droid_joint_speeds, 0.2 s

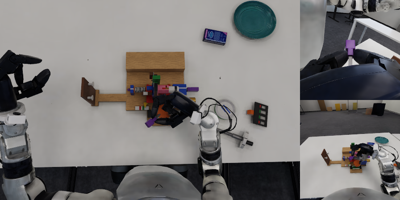R joints -16 -12 8 -31 -4 42 52, 233 11 211, -56 81 -16, 75 58 31, 7, tips -18 73 117, -18 97 117, -53 46 56. L joints -6 78 8 3 -41 -9 8, 317 262 390, 59 -79 -16, 46 17 87, 23, tips 7 68 123, 12 106 121, 51 52 62. Camera 147 23 832, 22 1 -98, 3 -100 0

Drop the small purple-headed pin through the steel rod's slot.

[0.53, 0.30, -0.70, 0.12, 0.30, -0.32, -0.09, 1.00, 0.000, 0.000, 0.000, 0.000, 0.000, 0.000, 0.000, 0.000, 0.000, -0.24, -0.36, -0.55, -0.02, 0.49, -0.48, -0.11, 0.69, 0.000, 0.000, 0.000, 0.000, 0.000, 0.000, 0.000, 0.000, 0.000]
